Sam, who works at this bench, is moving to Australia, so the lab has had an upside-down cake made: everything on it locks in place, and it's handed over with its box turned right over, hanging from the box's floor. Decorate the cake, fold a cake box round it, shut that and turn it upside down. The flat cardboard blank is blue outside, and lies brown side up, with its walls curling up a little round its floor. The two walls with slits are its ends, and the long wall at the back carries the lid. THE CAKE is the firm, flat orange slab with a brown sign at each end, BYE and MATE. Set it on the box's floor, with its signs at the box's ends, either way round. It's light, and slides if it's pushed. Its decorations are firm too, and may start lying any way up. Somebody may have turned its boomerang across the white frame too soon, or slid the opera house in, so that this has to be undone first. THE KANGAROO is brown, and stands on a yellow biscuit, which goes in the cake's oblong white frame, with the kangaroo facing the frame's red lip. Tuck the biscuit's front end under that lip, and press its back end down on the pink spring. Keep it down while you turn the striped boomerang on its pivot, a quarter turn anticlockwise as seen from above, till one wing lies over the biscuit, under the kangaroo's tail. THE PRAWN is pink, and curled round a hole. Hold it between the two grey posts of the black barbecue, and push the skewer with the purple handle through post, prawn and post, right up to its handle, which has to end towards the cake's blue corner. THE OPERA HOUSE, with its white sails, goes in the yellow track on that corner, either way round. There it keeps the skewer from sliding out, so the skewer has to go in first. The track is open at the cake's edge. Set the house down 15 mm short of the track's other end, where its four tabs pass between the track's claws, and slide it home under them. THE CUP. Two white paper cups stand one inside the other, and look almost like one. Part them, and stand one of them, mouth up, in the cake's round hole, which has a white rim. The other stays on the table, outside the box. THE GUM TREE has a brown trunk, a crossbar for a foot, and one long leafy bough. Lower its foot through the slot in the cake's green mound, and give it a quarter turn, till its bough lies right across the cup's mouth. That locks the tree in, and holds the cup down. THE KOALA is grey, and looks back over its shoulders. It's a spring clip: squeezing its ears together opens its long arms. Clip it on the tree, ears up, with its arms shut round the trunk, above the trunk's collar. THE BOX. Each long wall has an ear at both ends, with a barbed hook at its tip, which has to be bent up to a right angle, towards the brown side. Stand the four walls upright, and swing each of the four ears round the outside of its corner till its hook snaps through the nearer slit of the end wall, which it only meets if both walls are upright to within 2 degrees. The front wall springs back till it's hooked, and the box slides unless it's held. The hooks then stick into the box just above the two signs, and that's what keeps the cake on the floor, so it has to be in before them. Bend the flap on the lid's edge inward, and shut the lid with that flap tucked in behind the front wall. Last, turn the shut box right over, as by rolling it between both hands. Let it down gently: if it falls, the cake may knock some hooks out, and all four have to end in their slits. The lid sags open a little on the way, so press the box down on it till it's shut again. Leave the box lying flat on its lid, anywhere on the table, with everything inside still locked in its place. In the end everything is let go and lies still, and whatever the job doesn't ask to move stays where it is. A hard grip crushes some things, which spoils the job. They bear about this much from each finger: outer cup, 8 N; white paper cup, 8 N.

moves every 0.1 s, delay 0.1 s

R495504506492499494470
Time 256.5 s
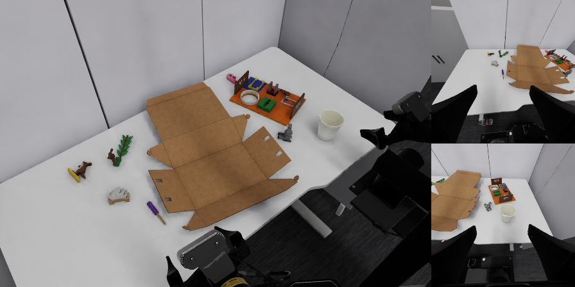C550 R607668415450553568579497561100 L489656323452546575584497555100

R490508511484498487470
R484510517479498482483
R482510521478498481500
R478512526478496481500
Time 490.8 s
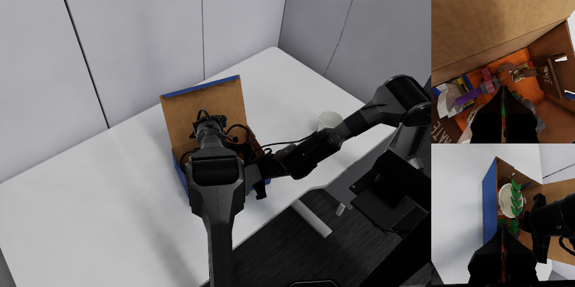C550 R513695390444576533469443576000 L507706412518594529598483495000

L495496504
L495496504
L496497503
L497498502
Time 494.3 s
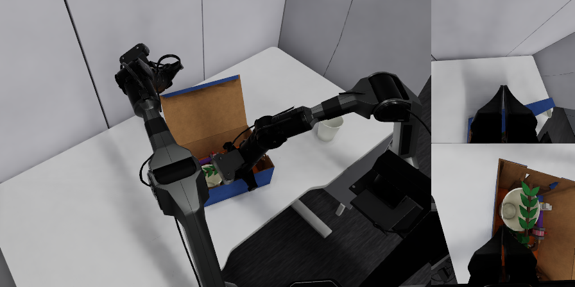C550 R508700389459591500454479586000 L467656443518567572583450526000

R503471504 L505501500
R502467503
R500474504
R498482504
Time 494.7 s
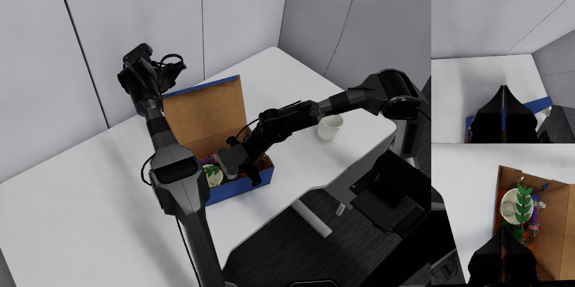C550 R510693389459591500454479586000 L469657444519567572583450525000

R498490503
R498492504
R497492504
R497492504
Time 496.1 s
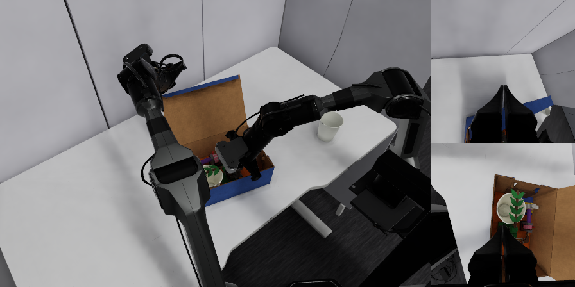C550 R508689390456590500455478587000 L469657443519567571582449525000

R481510484
R488511488
R491513490
R491513492
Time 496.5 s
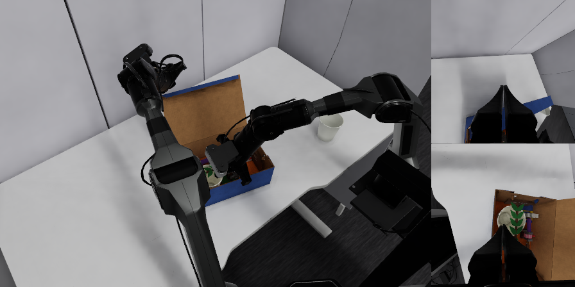C550 R502689386455590499456479587000 L469657443519567571582449525000

R493513494
R496514496
R499516498
R500514498
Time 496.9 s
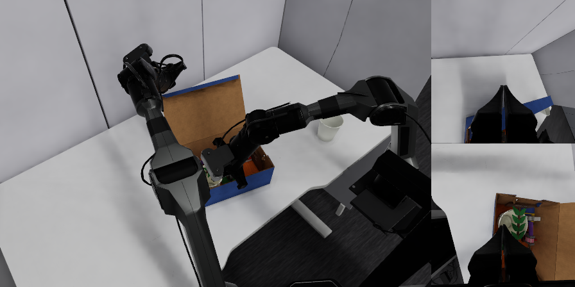C550 R500691385456590499456479587000 L469657443519567571582449525000

R500514498
R500514498
R499514500
R498513501
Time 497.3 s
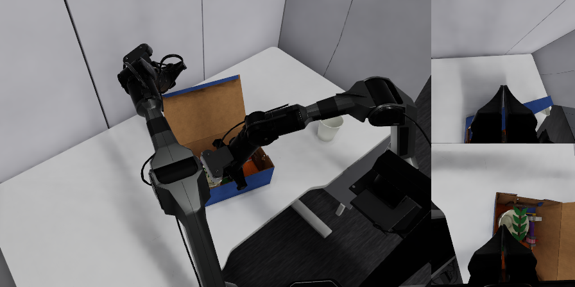C550 R500692385456590499456479587000 L469657443519567571582449525000

R498511501
R497510501
R496508502
R495507503
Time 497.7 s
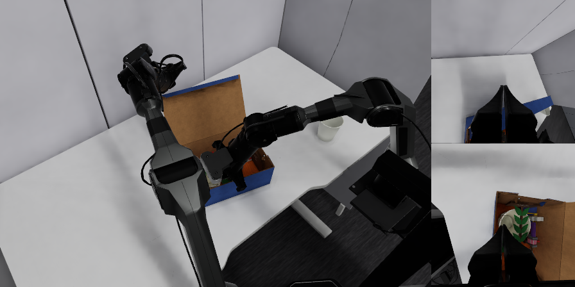C550 R499693385457590499456479587000 L469657443519567571582449525000

R496507503
R498507502
R499507501
R499507500
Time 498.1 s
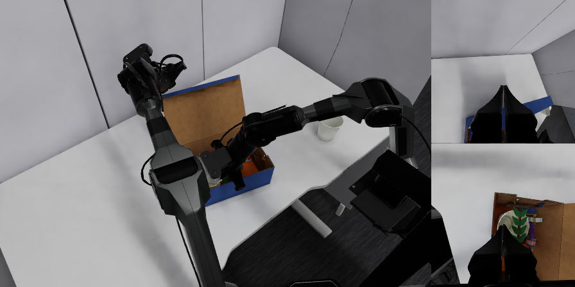C550 R499693385457590499455479587000 L469657443519567571582449525000

R499506500
R499504500
hold
hold
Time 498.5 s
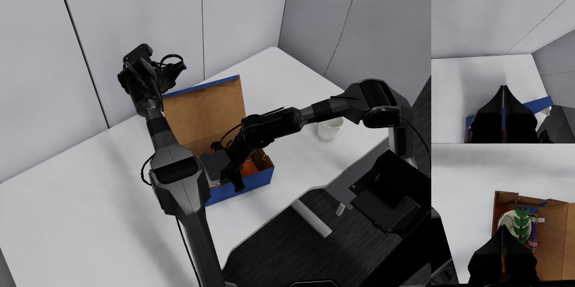C550 R499695385458591499455479587000 L469657443519567571582449525000

hold
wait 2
R502499497
R504499495
R504501496
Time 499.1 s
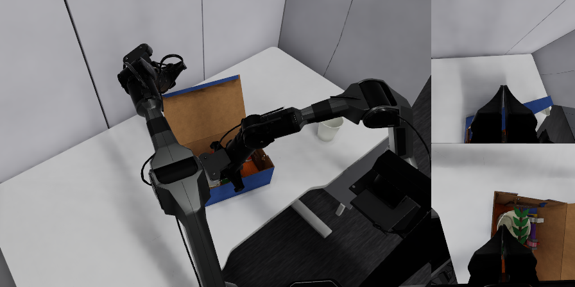C550 R499695386457590500455479587000 L469657443519567571582449525000

R504502497
R502501498
R501501499
R501500499
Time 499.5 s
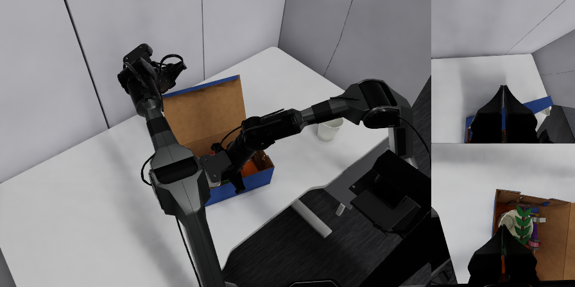C550 R499696385457590500455479587000 L469657443519567571582449525000

R502501499
R502501499
R502500499
R502500499
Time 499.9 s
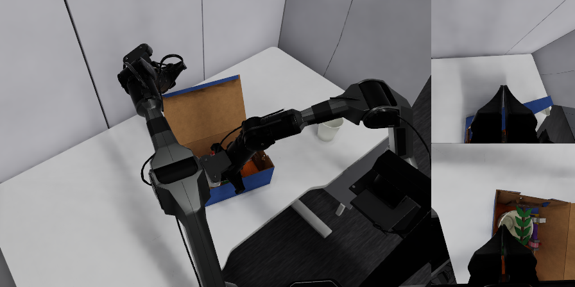C550 R499696385457590500455478587000 L469657443519567571582449525000

R502500499
R502500499
R501499499
R500498499
R500498499
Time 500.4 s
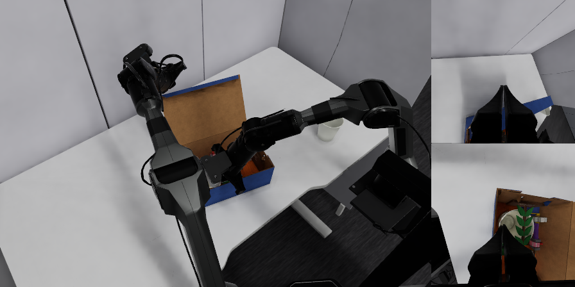C550 R499697385457591500455479587000 L469657443519567571582449525000

R500498499
R500498500
R500498500
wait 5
R499501501
R499501502
R498501503
R497501504
R496501504
R495501505
R496502505
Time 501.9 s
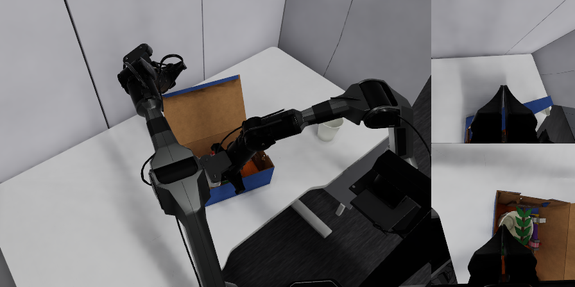C550 R499696385456590500455478587000 L469657443519567571582449525000

R498504504
R499506503
R500507503
R500507503
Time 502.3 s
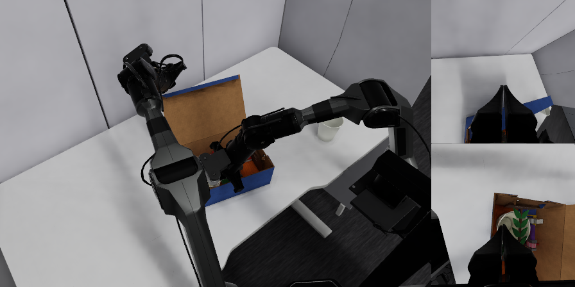C550 R498695385456590500455478587000 L469657443519567571582449525000

R500505503
R500503501
hold
hold
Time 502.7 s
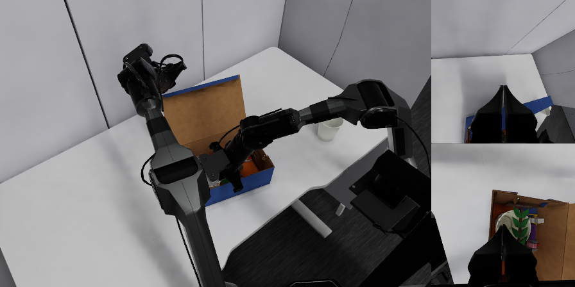C550 R498696386457590500455478587000 L469657443519567571582449525000

hold
R503495499
R507491499
R510491496
R512491493
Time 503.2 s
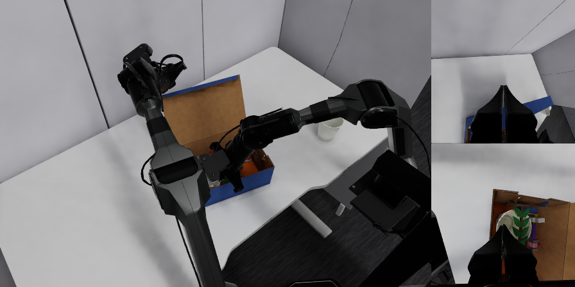C550 R499696386458591500455479587000 L469657443519567571582449525000

R509493493
R506495495
R503495496
R502497497
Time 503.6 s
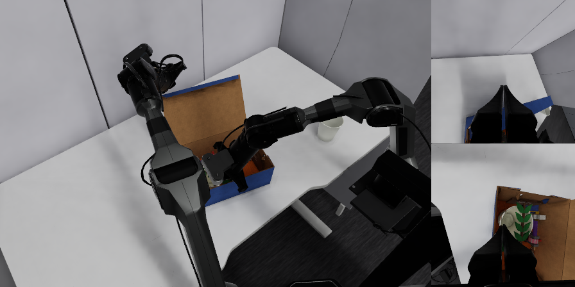C550 R501695386458591500455479587000 L469657443519567571582449525000

R501499497
R500501497
R500502497
R499502499
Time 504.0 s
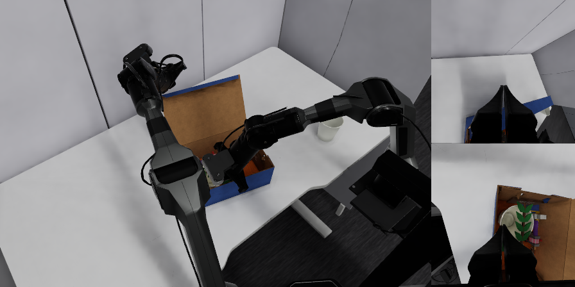C550 R501696385458591500455479587000 L469657443519567571582449525000

R498502500
R497502501
R496502501
R497502501
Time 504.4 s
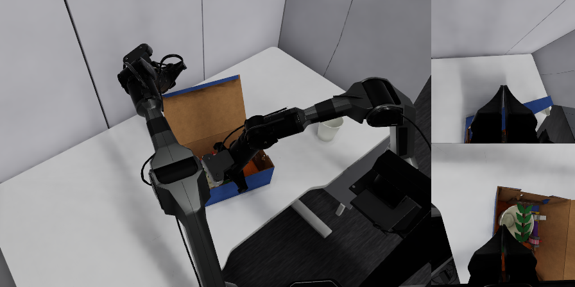C550 R501696385457591500455479587000 L469657443519567571582449525000

R498502501
R499502501
R499502501
R499502501
R499502501
R499502501
hold
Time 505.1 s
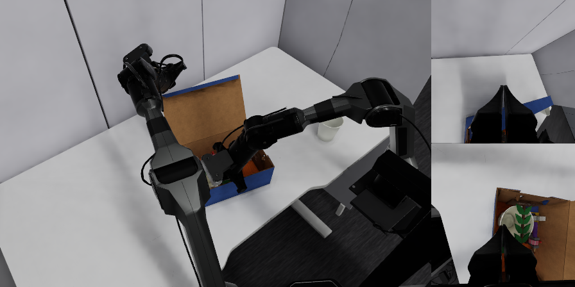C550 R500696385457590500455479587000 L469657443519567571582449525000

hold
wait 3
R501501502
R500501503
R500501503
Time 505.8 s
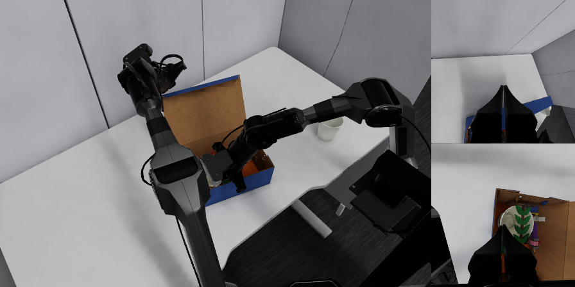C550 R500696386457590500455479587000 L469657443519567571582449525000

R500501503
R501501502
hold
R501496501
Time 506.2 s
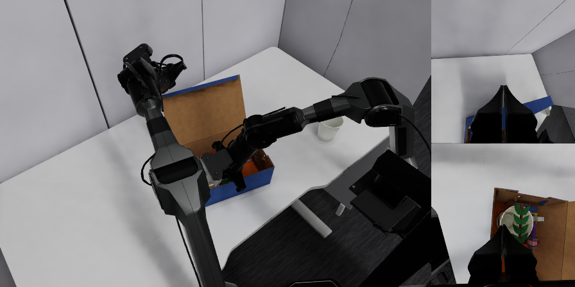C550 R500696386457590500455478587000 L469657443519567571582449525000

R502492500
R506484501
R509477501
R508477500
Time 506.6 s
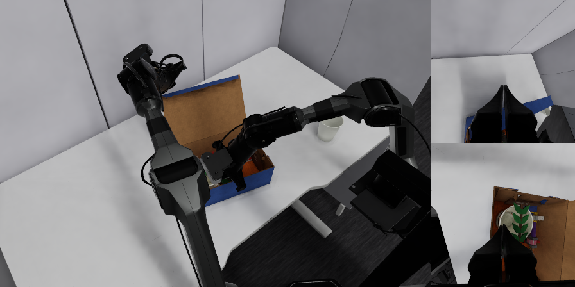C550 R500695387458591500455479587000 L469657443519567571582449525000

R504479499
R502483498
R501486498
R501486498
